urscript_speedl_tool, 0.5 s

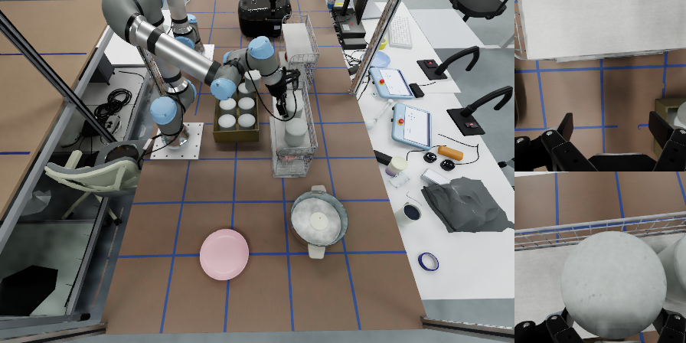R 125 750 737, 38 93 -3, -8 0 -100, 82. L 80 656 1368, 4 100 0, -2 0 -100, 87. Camera 1008, -1 87 49, 100 1 0

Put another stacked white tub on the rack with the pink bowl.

speedl(in_tool([-0.004, 0.000, 0.009, 0.00, 0.00, 0.00]), a=5) # right
rq_move(133) # right
speedl(in_tool([0.000, 0.000, 0.000, 0.00, 0.00, 0.00]), a=5) # left
rq_move(2) # left
